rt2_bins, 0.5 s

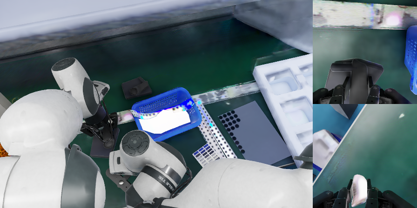R 264 126 74, 1 0 -100, 84 55 1, 27. L 434 213 107, -27 -13 -95, 1 -99 13, 37. Camera 37 141 1045, 44 -13 -89, -29 -96 0

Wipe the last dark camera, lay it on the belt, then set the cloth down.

0 128 126 101 127 129 128 254 169 121 116 129 107 58 255
